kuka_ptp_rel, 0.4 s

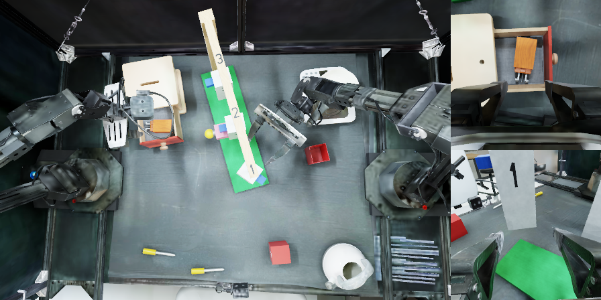R joints -41 26 23 -95 -87 41, 76 -46 139, -78 62 -10, 62 78 -2, 63. L joints 45 -27 42 -10 62 40, 154 275 154, 3 -26 -97, -99 -13 0, 48. Camera 3 2 851, 11 5 -99, 1 -100 -5

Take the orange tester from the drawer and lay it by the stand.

R: PTP_REL {A1 -6.18, A2 0.13, A3 -1.25, A4 1.18, A5 1.23, A6 1.01}
R: GRIP(64.1)
L: PTP_REL {A1 -0.35, A2 6.44, A3 -0.22, A4 -5.12, A5 -6.85, A6 9.39}
L: GRIP(48.4)
